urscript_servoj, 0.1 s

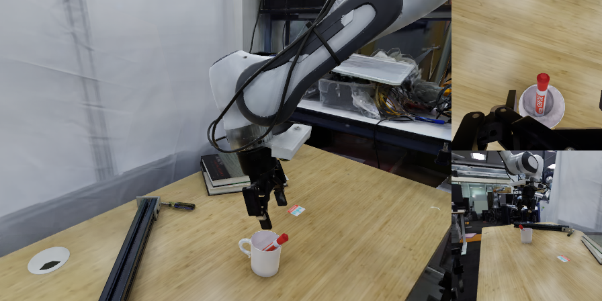R joints 8 29 8 -102 -1 112 6, 534 156 165, -36 -5 -93, -15 99 1, 88. Camera 285 643 573, 56 -71 -42, -79 -62 -1
servoj([0.1456, 0.5063, 0.1343, -1.7882, -0.0198, 1.9558, 0.1091])
rq_move(0)

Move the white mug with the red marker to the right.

servoj([0.1483, 0.5522, 0.1272, -1.7477, -0.0416, 1.9730, 0.0998])
